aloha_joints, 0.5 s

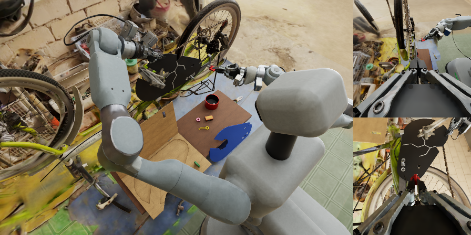R joints -97 31 59 116 -27 28 -1, 482 -285 593, 81 59 0, 0 0 100, 7. L joints -63 -63 88 -60 -83 22 74, 566 -27 772, -2 -77 -64, -100 2 1, 3. Camera -18 423 1436, 41 -36 -84, -67 -74 0
[-1.102, -1.092, 1.537, -1.051, -1.447, 0.387, 1.289, 0.03, -1.701, 0.547, 1.022, 2.018, -0.473, 0.496, -0.024, 0.07]

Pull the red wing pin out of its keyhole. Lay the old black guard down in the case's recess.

[-1.102, -1.092, 1.537, -1.051, -1.447, 0.387, 1.289, 0.00, -1.748, 0.491, 1.056, 1.930, -0.458, 0.581, 0.045, 0.00]
